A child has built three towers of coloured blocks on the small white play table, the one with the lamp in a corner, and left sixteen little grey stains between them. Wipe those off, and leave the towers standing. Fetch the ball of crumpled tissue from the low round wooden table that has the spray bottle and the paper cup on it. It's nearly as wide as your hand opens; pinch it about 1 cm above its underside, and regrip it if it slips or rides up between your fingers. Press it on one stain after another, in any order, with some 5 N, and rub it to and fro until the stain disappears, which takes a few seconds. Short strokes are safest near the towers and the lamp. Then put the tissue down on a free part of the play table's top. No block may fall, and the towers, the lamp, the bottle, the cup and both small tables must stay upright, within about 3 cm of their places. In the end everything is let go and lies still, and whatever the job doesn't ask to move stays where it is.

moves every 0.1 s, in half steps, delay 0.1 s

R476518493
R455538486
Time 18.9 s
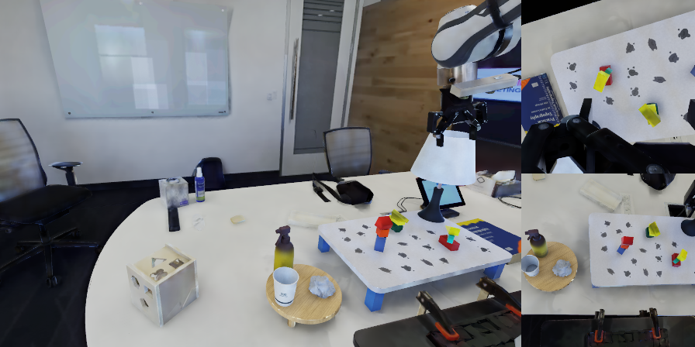C520 R644546440524597493403524500088e637451328

R419564476503512503500
R394584471506522506500
R374600465507530510500
R367608461509534511500
R364612461509538511500
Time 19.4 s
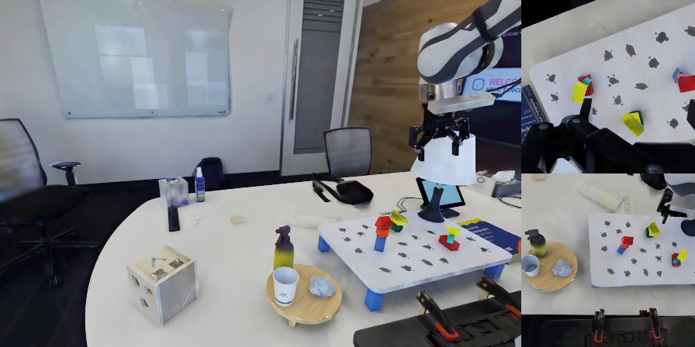C520 R628558436522597492403522509088e635451329

R365614460509538511500
R364614461509540511500
R365614460509540511500
R365614462507540513500
R365616462507540513500
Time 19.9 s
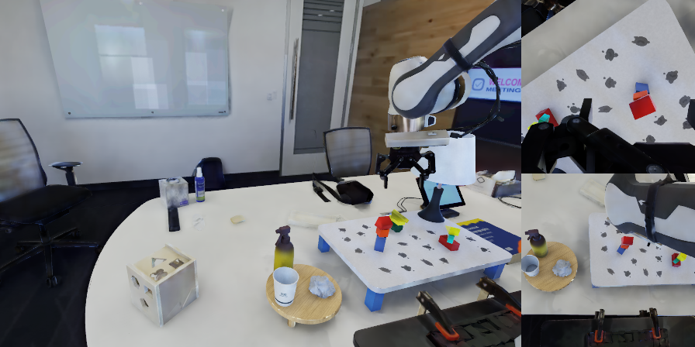C520 R603579428514599494406515531088e631451337

R365618462507540513500
R365620462507540513500
R365622462506540514500
R370624464506540511500
R373628467506538511500
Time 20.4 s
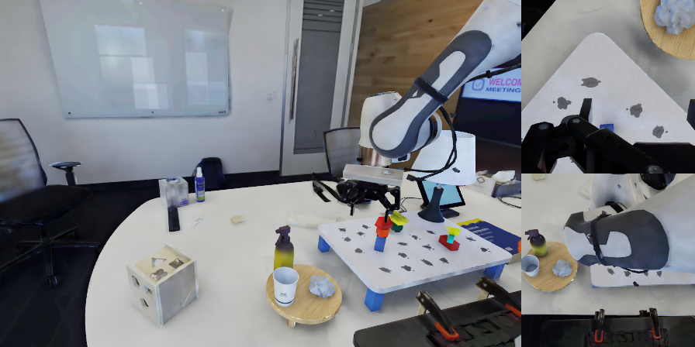C520 R576602420504600497417505555088e622456353

R374630471507538510500
R377632476504526507500
R383636482501516504500
R408626493501510501500
R431616502
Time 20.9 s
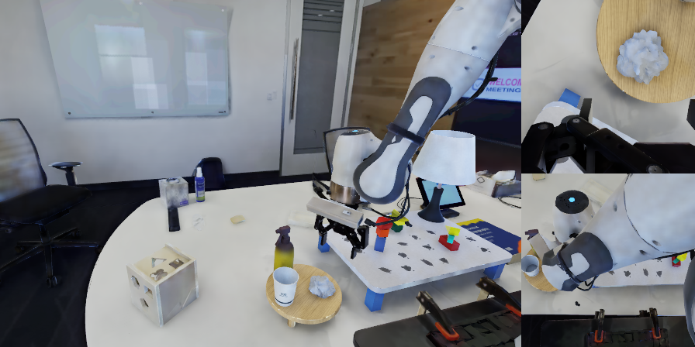C520 R557622412500600498426501567088e610465368

R458580511
R477546517
R487518518
R493502518
R497496514
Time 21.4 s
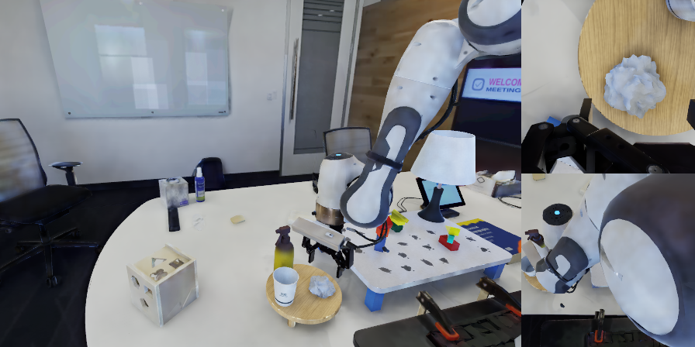C520 R550635411500600497427502568088e600475375

R497496511
R499498507
hold
hold
hold
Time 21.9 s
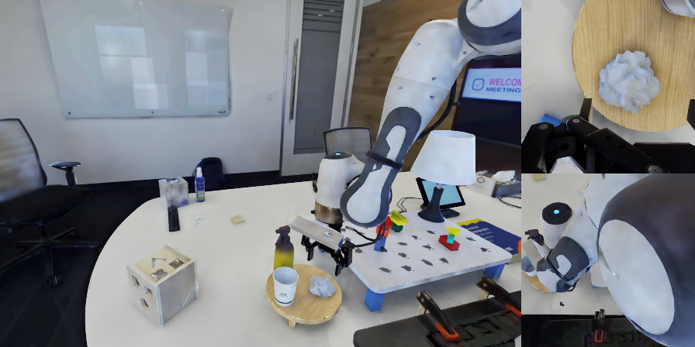C520 R550635413500600499427500569088e600476375

hold
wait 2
R501526501
R500552503
R500572503
R499580501
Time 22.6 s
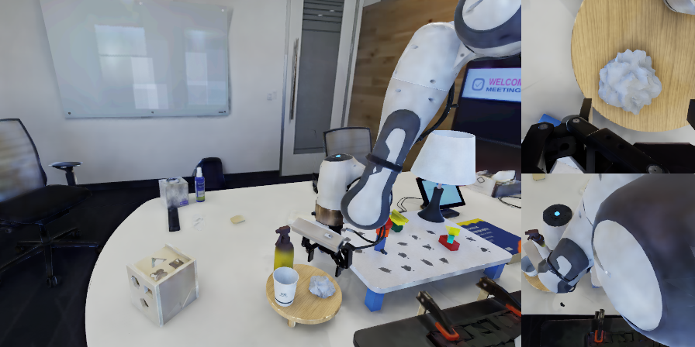C520 R551637413500600500427500569088e599477376

R496574501
R494554503
R493542504
R493534504
R494530503
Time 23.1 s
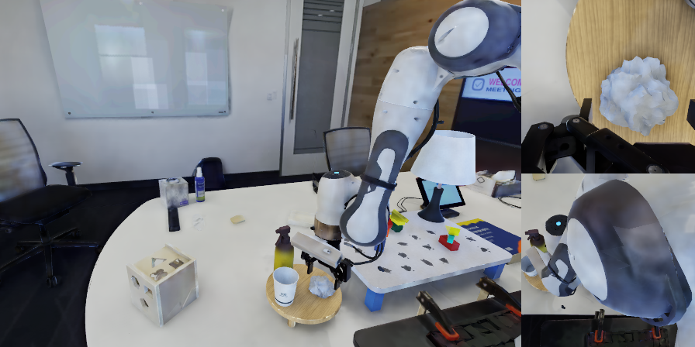C520 R551647413500600499427500569088e594485380

R494530503
R496528501
R497528503
R497528503
R497524503
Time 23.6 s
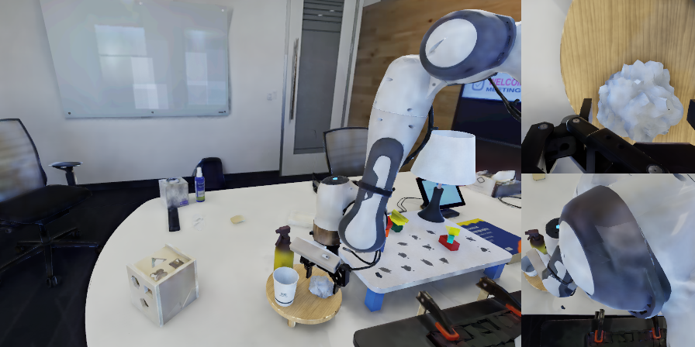C520 R551651413500600499427500569088e591488381

R496518501
R497512500
R497508500
R497506500
R499506501
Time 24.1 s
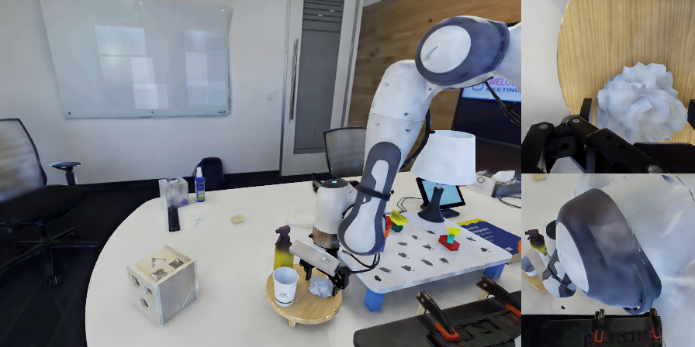C520 R550654413500600499427500569088e590490382

R499506501
R500504500
hold
hold
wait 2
R500500500500500500460
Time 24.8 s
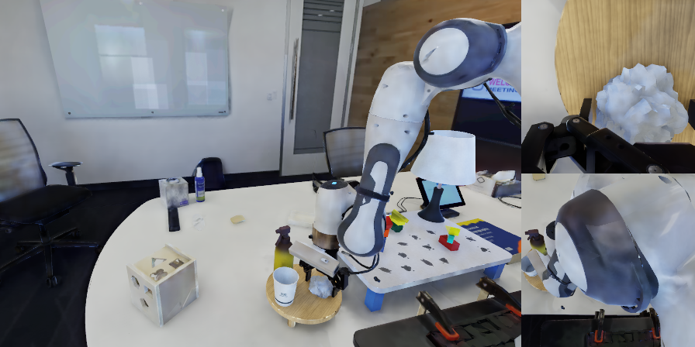C520 R550654413500600499427500569088e590491382

R500500500500500500460
R500500500500500500460
R500500500500500500460
R500500500500500500460
R500500500500500500460
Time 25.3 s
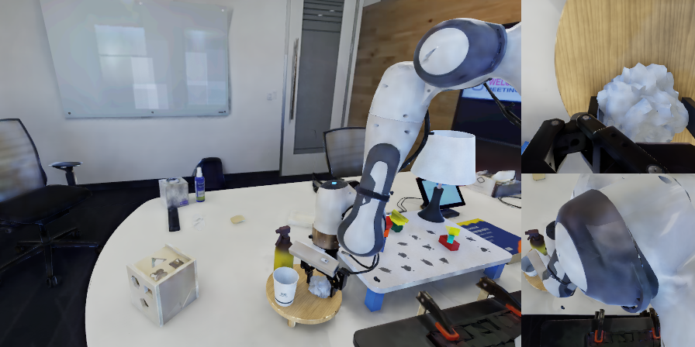C520 R550654413500600499427500569077e590490382

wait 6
R507480501
R513460501
R538438496
R562418488
R597408470
R620404453499498501490
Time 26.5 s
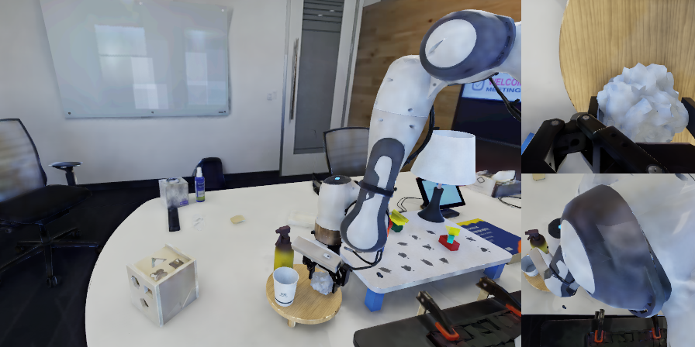C520 R554649414500600500428500570077e594485380

R637410450500496503490
R647416451501496504490
R643428487501496504490
R637436521501496504490
R623452557503496503490
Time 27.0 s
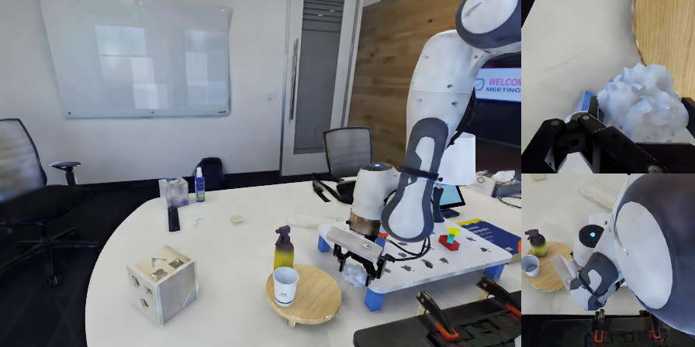C520 R575639410498600501428498570077e605474377

R611468582503496503490
R591490570501494504490
R572510555500494503490
R547524532499494501490
R524536515499494501490
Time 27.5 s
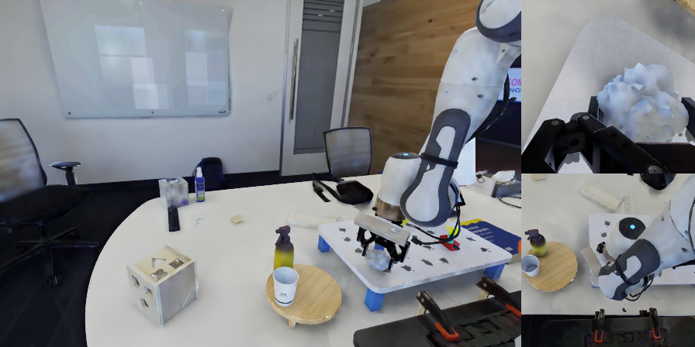C520 R595636423497600503429496570077e619472381

R509538506499494501490
R503536503499494501490
R503524503
R501514504
R501506504
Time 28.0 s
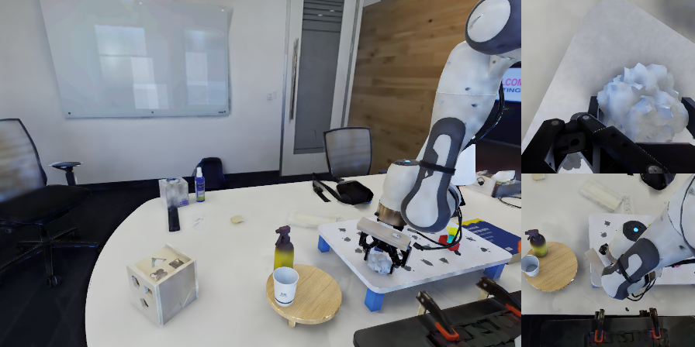C520 R597641424496600502429496570077e619476385

R504502504
R503502503
R504502501
R504502501
hold
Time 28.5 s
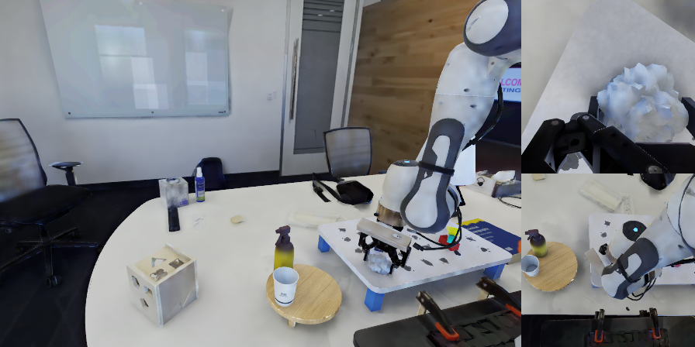C520 R597641425497600502427496569077e619476386

hold
hold
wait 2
R476500493
R453502485
R455502486
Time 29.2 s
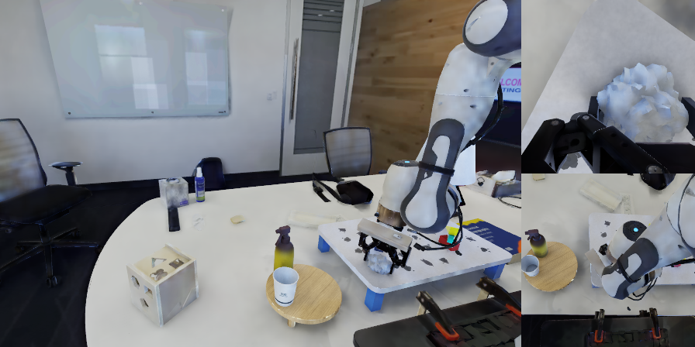C520 R596641424496600502426496567077e618477386

R465504487
R510506501500506500490
R551508514499508499490
R581508524497508500490
R579508519
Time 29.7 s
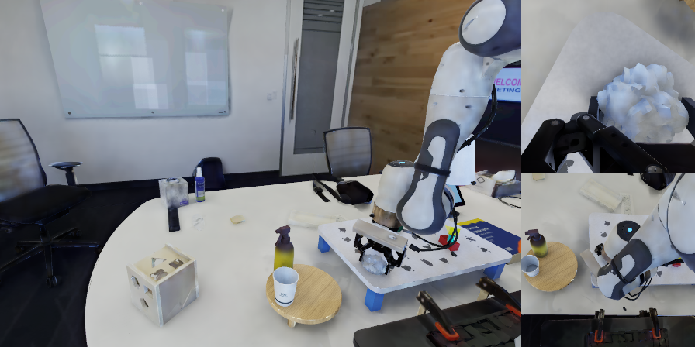C520 R595641425497600503426495567077e617477386

R559508511
R534506500
R483506483
R442508471
R414508462
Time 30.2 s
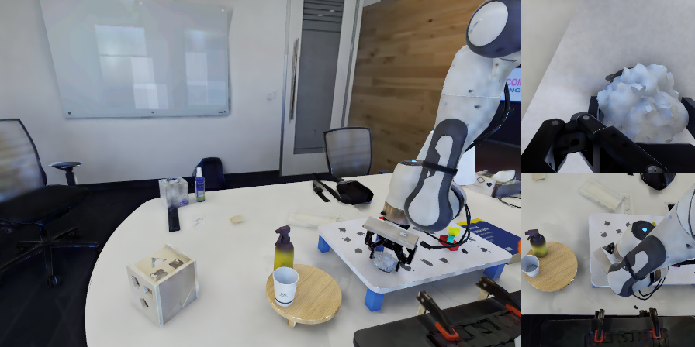C520 R602641428497600503427495568077e621477387

R415508464
R436508468
R465510479497506500490
R514510494497506500490
R551510508497508500490
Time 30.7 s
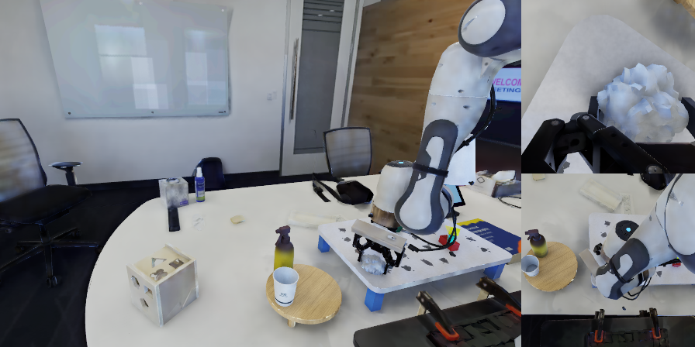C520 R592641424496600503425495566077e616477385

R581510518497508500490
R582510517497506500490
R565510508
R538508496
R487508479
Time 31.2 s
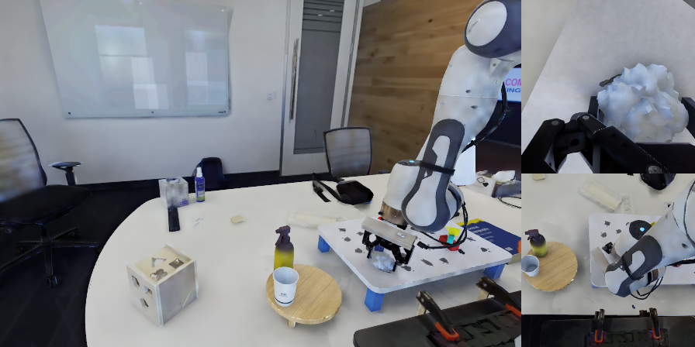C520 R602641428496600504427495569077e620477387

R448510468
R419510459
R419510459
R440508466
R467508476496506499490
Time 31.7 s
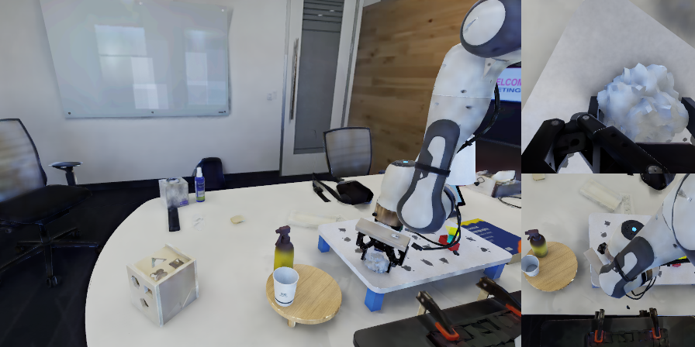C520 R594641426496600504425495566077e617477386

R517508491496506499490
R557508505496508499490
R585510514496508499490
R585508514496506499490
R566506504
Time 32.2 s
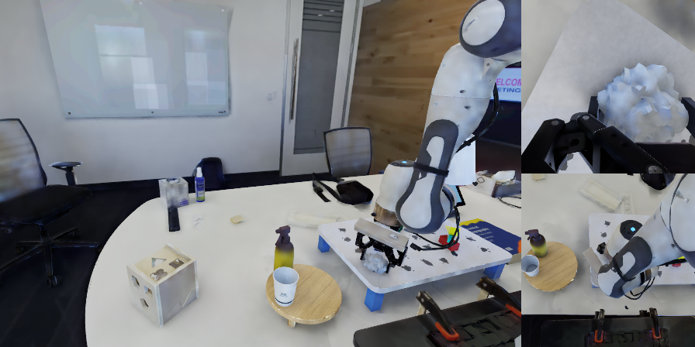C520 R596641427496600504427495568077e617477386

R540504494
R490504479
R450504465
R421506458
R421506458
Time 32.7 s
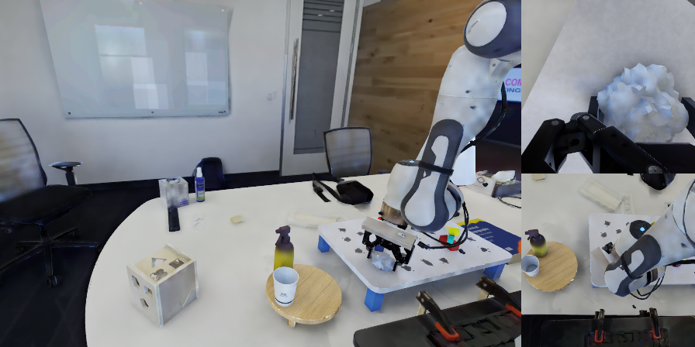C520 R600641428496600504426495568077e620477387

R440504463
R466504472496506499490
R517504489496506499490
R557506503496506499490
R586508512496506499490
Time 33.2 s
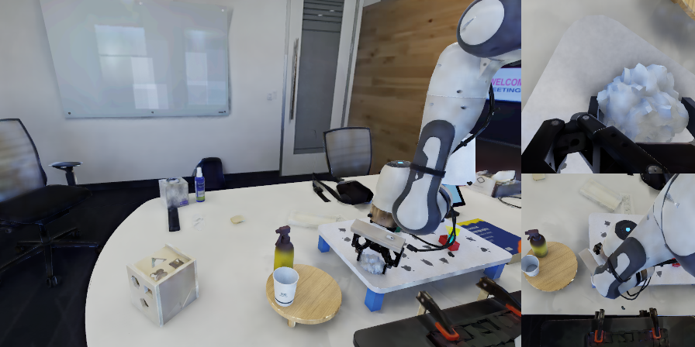C520 R592641425496600504425495566077e615477385

R585506511496506499490
R565506503496508499490
R540504491496512499490
R494504494493520499490
R458504500492528497490
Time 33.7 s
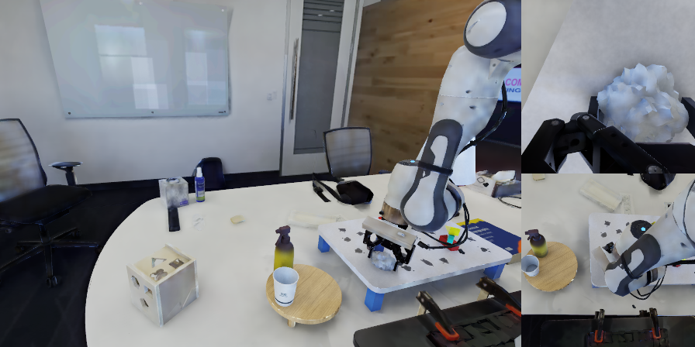C520 R602641429496600504429495570077e620477387

R436506516490536496490
R417506530489538494490
R415508546490540496490
R425510558492540497490
R442512570497542500490
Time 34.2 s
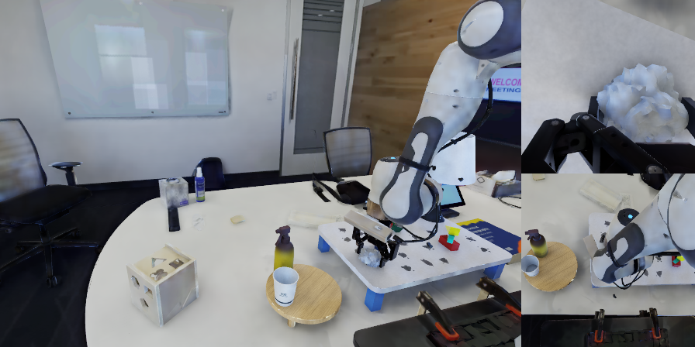C520 R591641435499600501444498583077e616479387

R455512574499542501490
R462516578500548503490
R464516579503552503490
R490516572500540503490
R517516562499526501490
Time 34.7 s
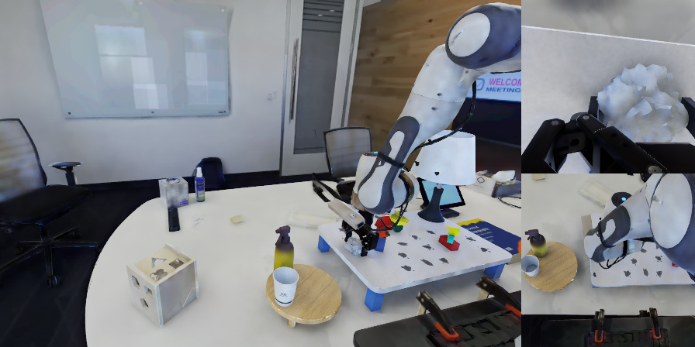C520 R585641450498600505466494594077e613483389

R523516539497516500490
R518516521494512500490
R487516487494508500490
R459516459494506500490
R435514441494506500490
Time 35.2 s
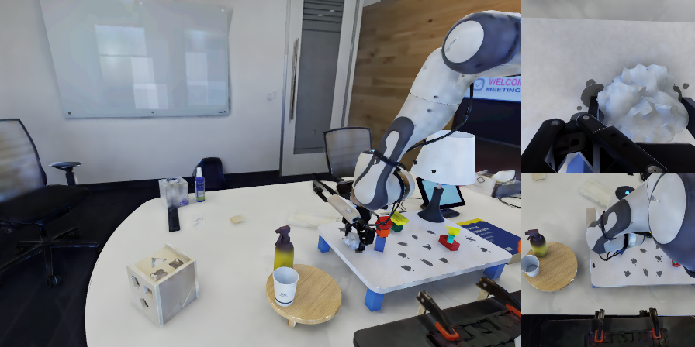C520 R587641455498600506470493595077e612484391

R432514435494506500490
R445510439494508500490
R466508449494508500490
R508506477493508501490
R542504503493508501490
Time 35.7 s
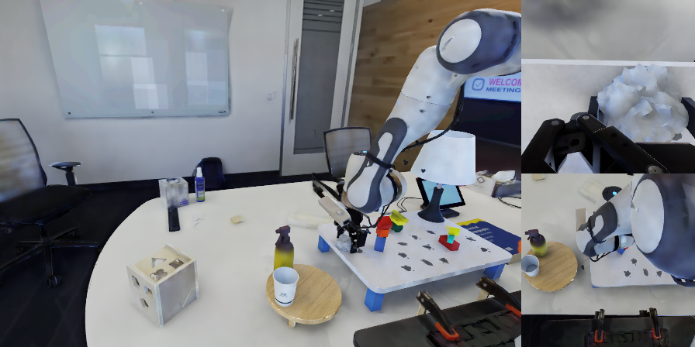C520 R579641451498600506469493595077e609484389

R565504522493508501490
R567504524493506501490
R550504515493506501490
R521506501493504501490
R474508472493502501490
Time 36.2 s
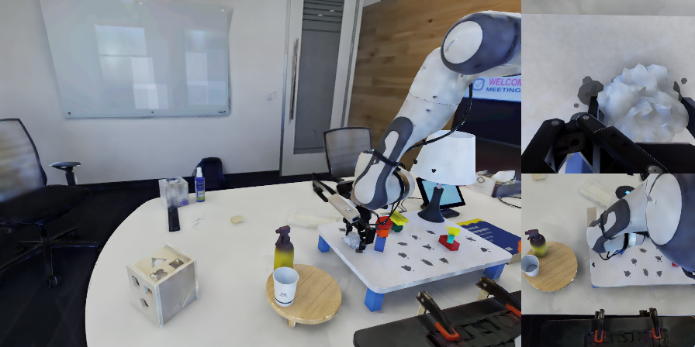C520 R589641456499600507472493596077e612484391

R440508449493502501490
R419508431493502501490
R422508428493504501490
R445506437493506501490
R470504448493508501490
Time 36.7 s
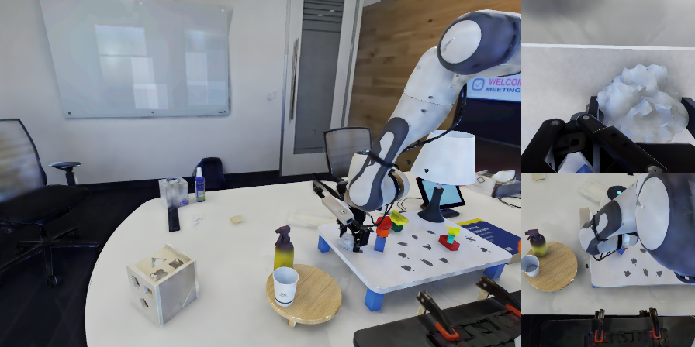C520 R580641452498600506469493595077e609485390

R514502477493508501490
R545502503494510500490
R567502521494508500490
R568500525494506500490
R552502515494504500490
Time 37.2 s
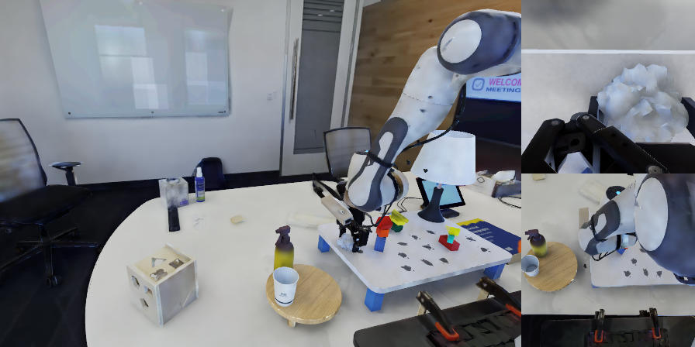C520 R583641454498600506471493595077e609484389

R528502503493504501490
R483504475493502501490
R447504451493502501490
R423504432493502501490
R426504430493504501490
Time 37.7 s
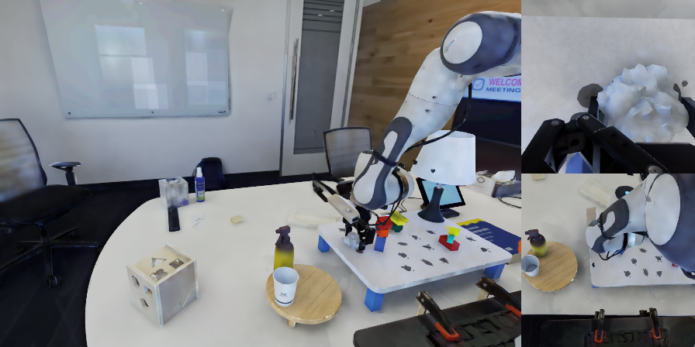C520 R586641455498600506470493595077e611485390

R446502438493506501490
R471502449494508500490
R513500479494508500490
R538500498494508500490
R551500511494508500490
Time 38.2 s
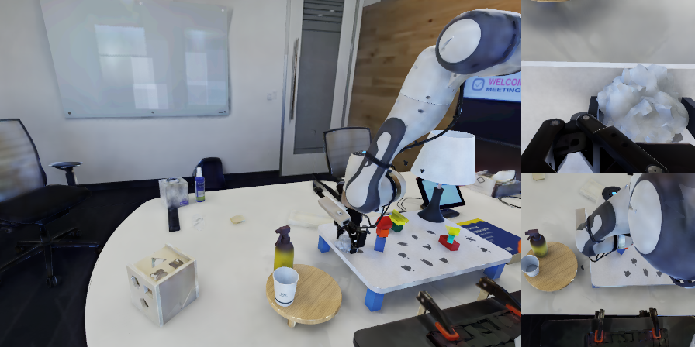C520 R579641451498600506469494595077e608484389

R558500518494508500490
R557500520494506500490
R540500511494504500490
R521502504494502500490
R507504496493502501490
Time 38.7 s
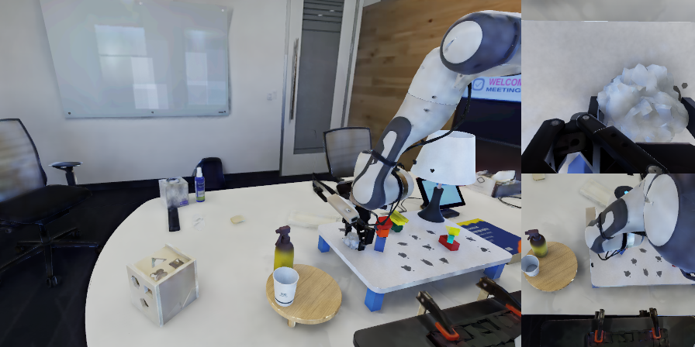C520 R589641456498600506472493596077e612485391

R494506500493502501490
R489506506493502501490
R486508511493502501490
R483508514493502501490
R483510514493504501490
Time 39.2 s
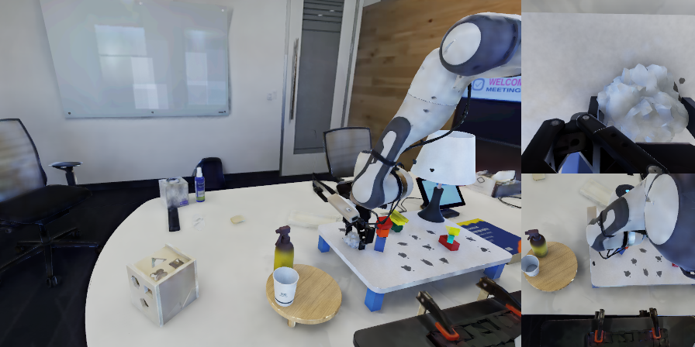C520 R588641457499600506471494596077e612485391

R480510514494504503490
R482512510494504503490
R483512506494504503490
R486510500494504503490
R486510497494504503490
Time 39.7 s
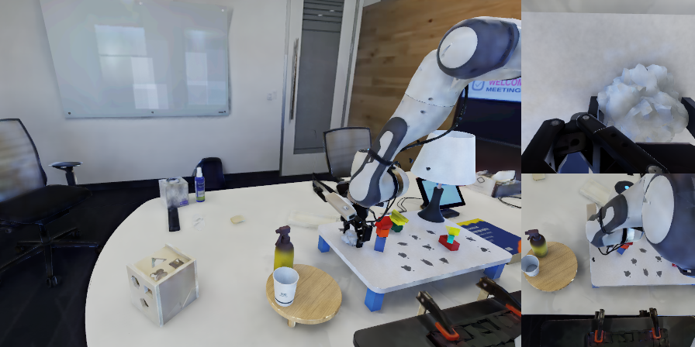C520 R587642460499600506471494596077e612486392

R486510494494504503490
R500500500500500500490
hold
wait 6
R480500523497504503490
R462502547494506503490
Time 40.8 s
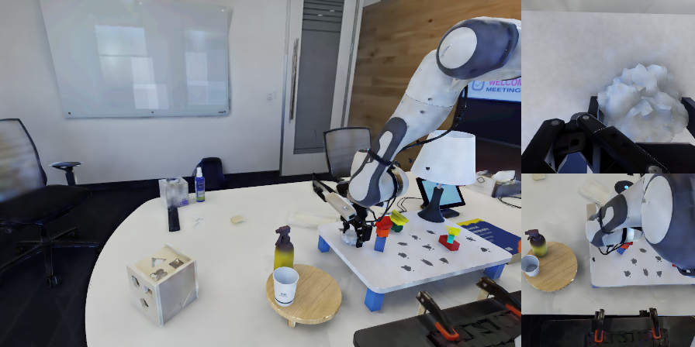C520 R587641461499600506471494596077e611487392

R459504550493504504490
R439508527493502501490
R426510503494502503490
R438510489494502503490
R453510485494504503490
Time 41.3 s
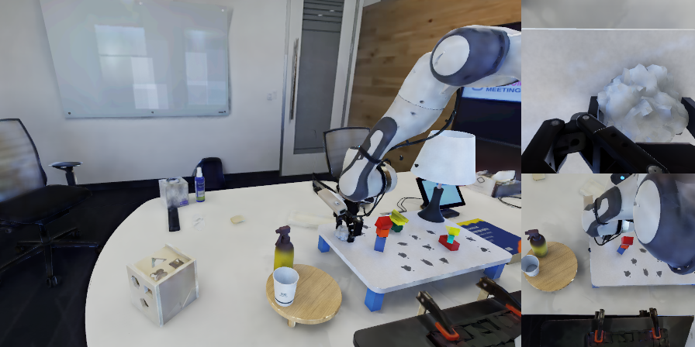C520 R581641467498600506471494596077e610490394

R500512494493504501490
R541512504493506501490
R571512514493506501490
R574512514494504500490
R557512505493502501490
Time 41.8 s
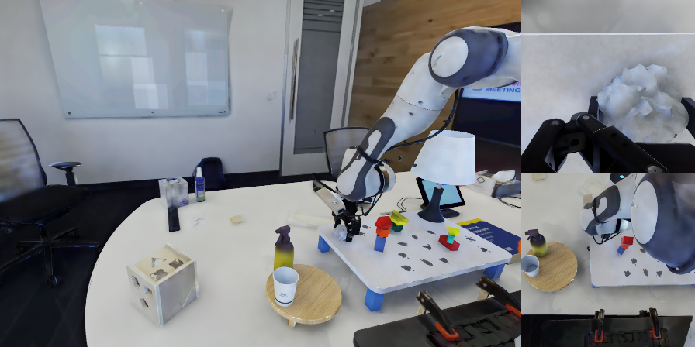C520 R583641469498600506473493596077e610490394

R530510496493500501490
R479510479493500501490
R440510466493500501490
R411510459493500501490
R412510458493502501490
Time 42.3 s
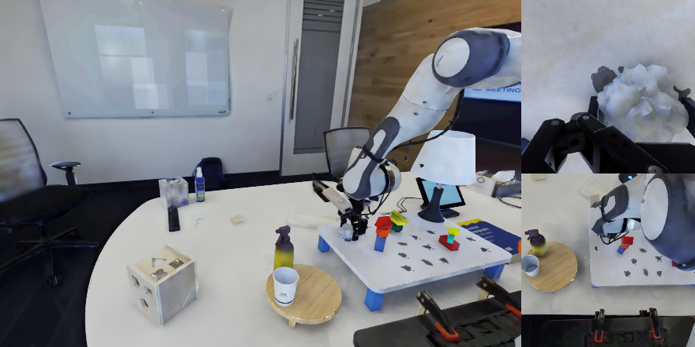C520 R586641470498600506472493596077e612490395

R432510464493504501490
R463512475494504500490
R514512491493506499490
R552512504493506499490
R579514514494506500490
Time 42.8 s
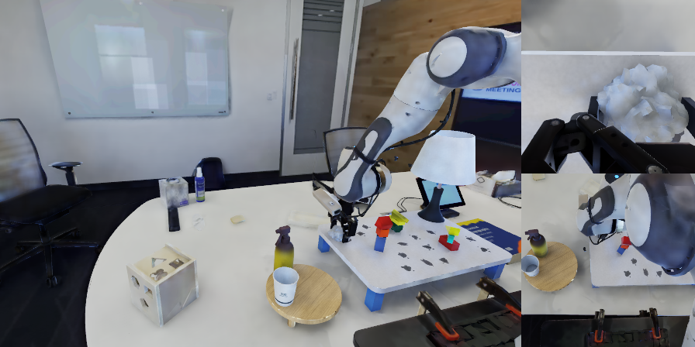C520 R578641467498600506471493596077e609490393

R582512514493504499490
R565512505494502500490
R537512494494502500490
R486512477494500500490
R446510466493500501490
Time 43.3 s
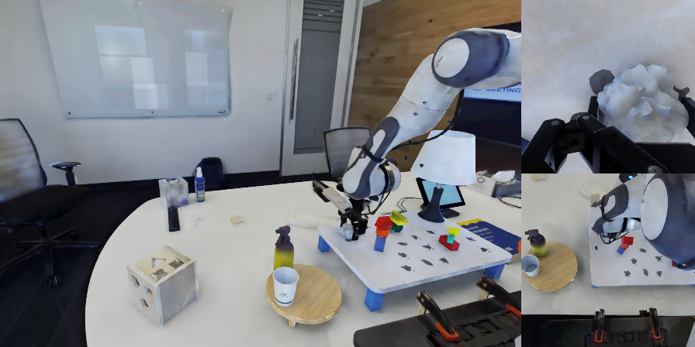C520 R588641471498600506473493596077e612491395

R418510458494500500490
R416510457493502501490
R436510462494504500490
R465512473493504499490
R516512490493506499490
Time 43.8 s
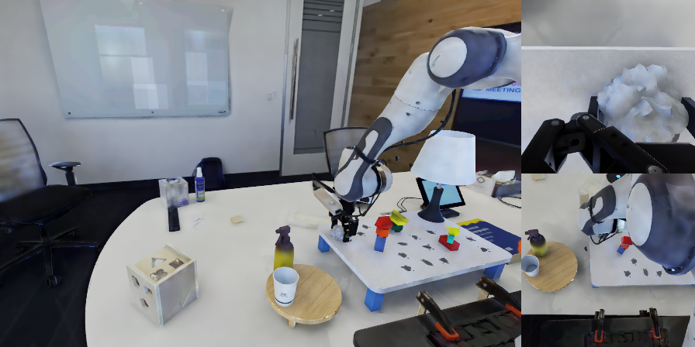C520 R577641467498600506470493595077e608491393

R555512504493506499490
R583512512493506499490
R583510512493504499490
R566510504493502499490
R538508493494502500490
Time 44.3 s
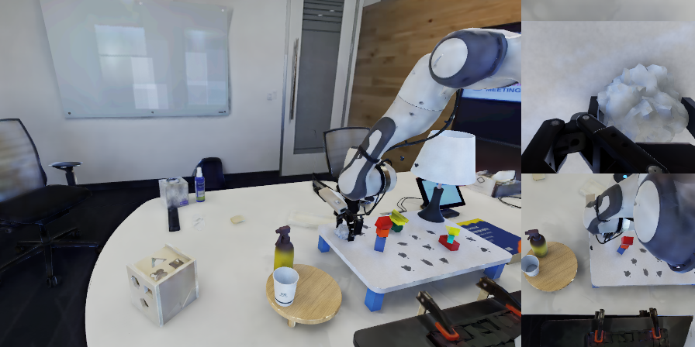C520 R585641470498600506473493596077e610491394

R487508476494500500490
R448508465493500501490
R419508457494500500490
R419508457494502500490
R439508462494504500490
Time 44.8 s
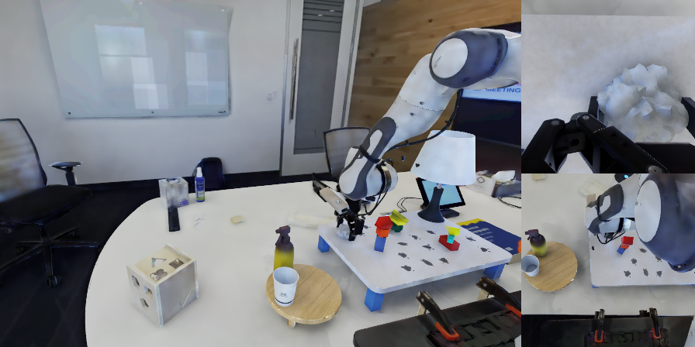C520 R582641469498600506471493596077e610491394

R466508472493504499490
R510510496487506499490
R541512518482506496490
R558512529479506496490
R565510539479504496490
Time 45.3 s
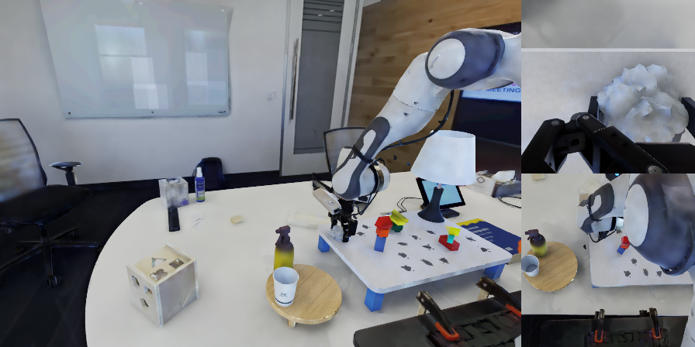C520 R580642469500600502472498596077e608492394

R569512535484502499490
R571514528489502500490
R550514513490502501490
R528514500490502501490
R482514482490502501490
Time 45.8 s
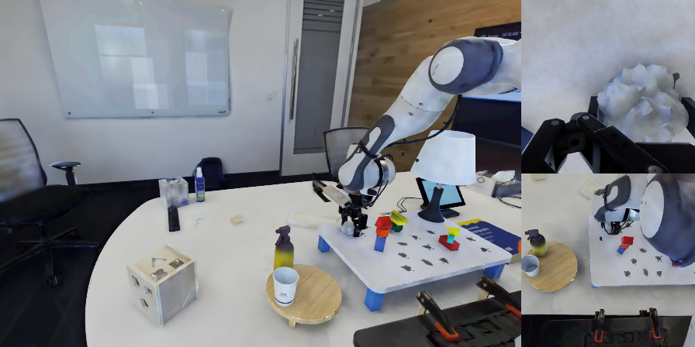C520 R591642475501600499473502596077e613494397

R443512469493500501490
R415512461493500501490
R414512459493502501490
R432512464492504500490
R460512472492506500490
